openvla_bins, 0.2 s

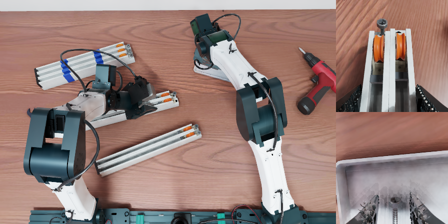R 155 -185 996, 18 -3 98, 92 36 -16, 30. L -54 -32 925, 77 2 64, 26 90 -34, 42. Camera 900, -4 -34 -94

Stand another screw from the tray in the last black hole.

128 128 128 128 128 128 79 128 128 128 128 128 128 0
